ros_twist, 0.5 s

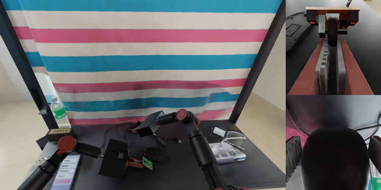R 643 33 47, 41 65 -63, -84 54 1, 60. L 440 14 29, -4 -93 -37, -100 4 2, 6. Base. Camera 100 0 591, 85 0 -53, 0 -100 0

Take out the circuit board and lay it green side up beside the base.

right_twist: {linear: {x: -0.008, y: -0.015, z: -0.016}, angular: {x: 0.00, y: 0.00, z: 0.00}}
right_gripper: {position: 0.056}
left_twist: {linear: {x: -0.002, y: 0.001, z: -0.012}, angular: {x: -0.01, y: -0.04, z: -0.02}}
left_gripper: {position: 0.001}
cmd_vel: {linear: {x: 0.000, y: 0.000}, angular: {z: 0.000}}
